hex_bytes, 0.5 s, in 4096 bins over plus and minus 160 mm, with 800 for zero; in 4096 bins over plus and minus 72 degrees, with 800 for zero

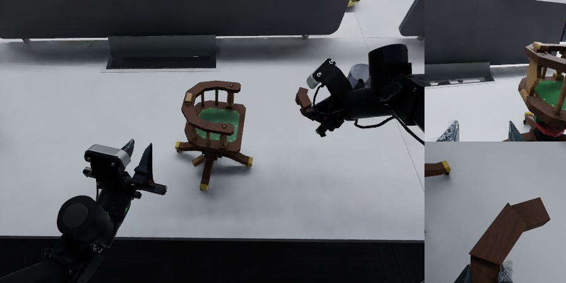R 217 547 430, -49 74 46, 68 0 74, 21. L -160 512 318, 28 -2 96, 96 -7 -28, 36. Camera 707, -2 84 54, 100 3 0

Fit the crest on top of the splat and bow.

92246832672B7FE8D3FFF7FD80380680080080094D
